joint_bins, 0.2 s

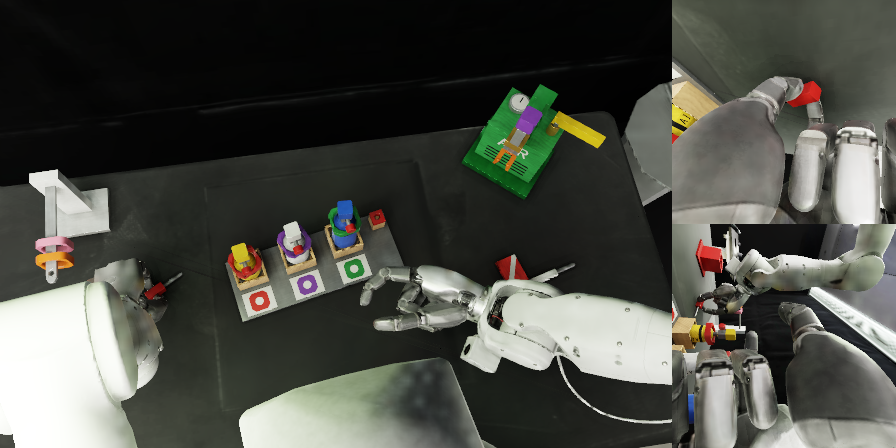R joints 83 -64 -29 110 -27 -6 24, 322 -59 173, -25 97 1, -79 -20 58, 38, tips -54 -71 200, -51 -118 200, -27 -76 100, -7 -79 93, 14 -82 84. L joints 118 -5 -99 97 8 -46 8, 454 284 11, 7 -10 -99, 85 52 0, 13, tips -43 84 192, -42 105 192, -26 77 98, -6 78 94, 16 80 88. Camera 170 25 1028, 32 -6 -94, -18 -98 0

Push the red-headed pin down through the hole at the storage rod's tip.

128 128 128 128 128 128 128 108 128 128 128 128 128 128 128 128 128 128 128 128 128 128 128 131 128 128 131 128 129 128 0 128 128 128 128 128 128 128 128 128 128 128 128 128 128 128
